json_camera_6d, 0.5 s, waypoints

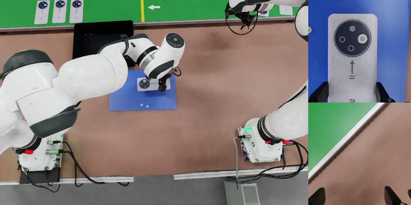R 431 -425 1112, 2 27 96, 77 61 -19, 90. L 28 -100 1053, -13 33 93, -6 -94 33, 73. Camera 1029, 0 -31 -95
{"right": {"position": [0.431, -0.425, 1.112], "rotation": [0.640, -0.742, 0.198, 0.768, 0.613, -0.186], "gripper": 0.090}, "left": {"position": [0.028, -0.100, 1.053], "rotation": [-0.990, 0.019, -0.143, -0.065, -0.943, 0.326], "gripper": 0.073}}

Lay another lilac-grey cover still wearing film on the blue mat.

{"right": {"position": [0.474, -0.462, 1.113], "rotation": [0.559, -0.807, 0.189, 0.828, 0.533, -0.173], "gripper": 0.090}, "left": {"position": [0.020, -0.115, 1.002], "rotation": [-0.988, 0.009, -0.155, -0.057, -0.950, 0.307], "gripper": 0.060}}
